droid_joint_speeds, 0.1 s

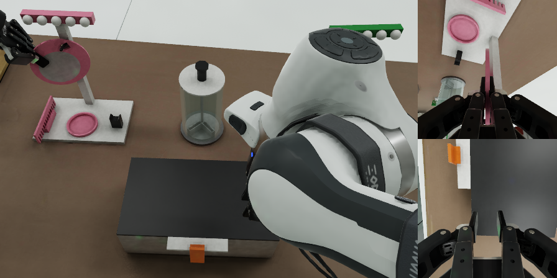R joints 19 -18 25 -137 19 125 -61, 312 -50 178, -3 17 -99, 100 8 -2, 28. L joints 2 6 4 -112 -35 121 -87, 618 424 187, 20 -45 -87, 91 41 0, 6. Camera 36 4 733, 59 4 -81, 9 -100 1

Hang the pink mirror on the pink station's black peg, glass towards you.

[0.02, 0.10, 0.22, 0.14, -0.16, -0.07, 0.36, 0.68, 0.00, 0.00, 0.00, 0.00, -0.01, 0.00, 0.00, 1.00]
